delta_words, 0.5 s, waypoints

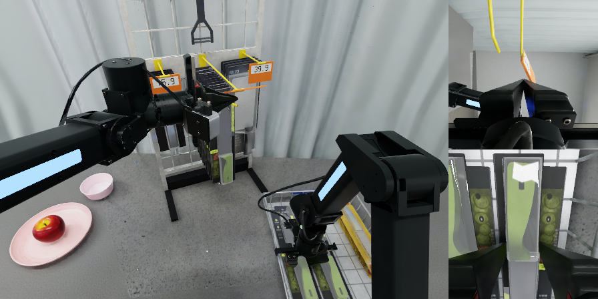R 218 687 341, 0 100 -1, -100 0 -6, 42. L 12 193 417, 93 2 36, 1 -100 2, 0. Camera 709, -1 60 80, 100 1 0

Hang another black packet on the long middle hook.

R left 3 up 85 away 1 tipaway 0 close 42 L right 0
